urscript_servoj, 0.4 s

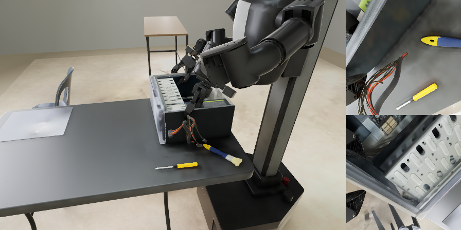R joints 44 -20 -13 -149 36 46 45, 306 -343 132, 65 2 -76, 55 -71 44, 52. L joints -82 34 -108 -125 -51 -32 -84, 322 70 134, 41 8 -91, 63 70 34, 52. Camera 549 900 709, -15 -82 -55, -98 18 0
servoj([0.7652, -0.3408, -0.2265, -2.6042, 0.6196, 0.8025, 0.7782]) # right
rq_move(112) # right
servoj([-1.4332, 0.5889, -1.8907, -2.1880, -0.8938, -0.5665, -1.4621]) # left
rq_move(112) # left

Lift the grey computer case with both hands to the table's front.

servoj([0.7071, -0.3904, -0.2237, -2.6696, 0.6551, 0.9246, 0.8689]) # right
rq_move(111) # right
servoj([-1.4970, 0.6034, -1.8482, -2.2395, -0.7770, -0.5757, -1.5153]) # left
rq_move(111) # left
